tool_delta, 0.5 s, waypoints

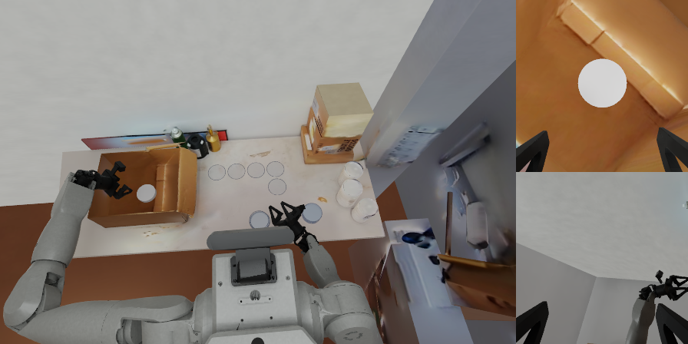R 70 1086 399, -62 -48 62, -53 84 11, 89. L -612 1109 509, 28 91 31, 75 0 -66, 88. Camera 1302, -1 89 46, 100 1 0

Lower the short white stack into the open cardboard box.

done
